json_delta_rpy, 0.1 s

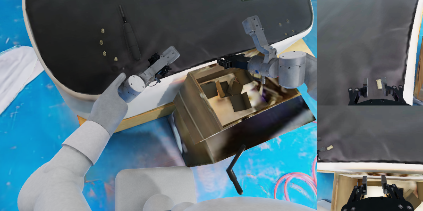R 543 -193 907, 62 24 -75, 40 -92 3, 28. L 592 14 810, 70 -58 -41, -70 -67 -25, 28. Camera 154 193 1486, 33 -19 -92, -8 -98 17

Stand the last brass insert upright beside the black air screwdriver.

{"right": {"grip": 0.41}, "left": {"position": {"x": 0.7, "y": -2.8, "z": -1.0}, "rotation": {"roll": -1.6, "pitch": -0.4, "yaw": 1.1}, "grip": 0.40}}
